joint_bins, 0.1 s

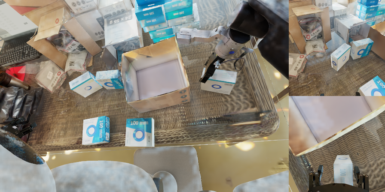R joints 96 72 -95 -97 32 47 70, 414 -293 150, 8 32 -94, 91 -41 -7, 69. L joints 78 34 -84 -127 -57 31 -51, 256 426 237, 75 -33 -58, -40 -92 0, 69. Camera 107 -211 718, 37 25 -89, -2 -96 -28

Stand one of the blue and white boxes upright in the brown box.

143 126 111 129 127 125 129 255 128 128 128 128 128 128 128 255
